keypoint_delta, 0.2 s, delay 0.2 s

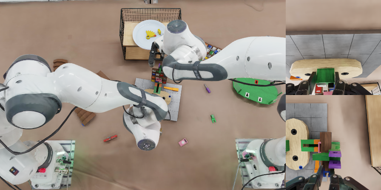R 100 941 447, 0 100 1, 18 0 98, 15. L 36 1016 313, 13 70 70, -98 -1 19, 35. Camera 1065, -3 95 32, 100 3 0

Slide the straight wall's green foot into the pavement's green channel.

R500499495502501515497501485 L501503501534502491466502505
